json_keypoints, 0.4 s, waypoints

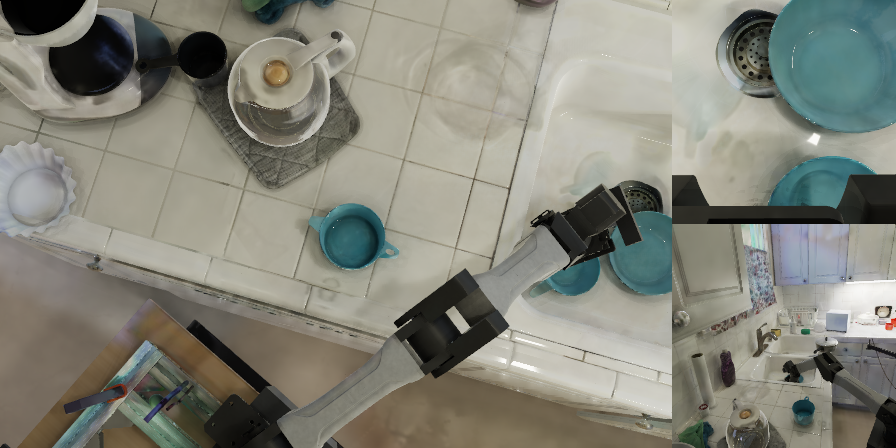R 569 -141 -165, 41 -24 -88, -50 -86 1, 37. Camera 148 -1 1252, 14 12 -98, 66 -75 0
{"arm": {"points": [520.7, -112.0, -59.3, 583.7, -116.5, -165.3, 555.1, -165.6, -165.0]}}

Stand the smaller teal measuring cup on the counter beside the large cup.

{"arm": {"points": [521.1, -111.8, -55.1, 574.8, -132.7, -160.8, 564.7, -150.0, -160.7]}}
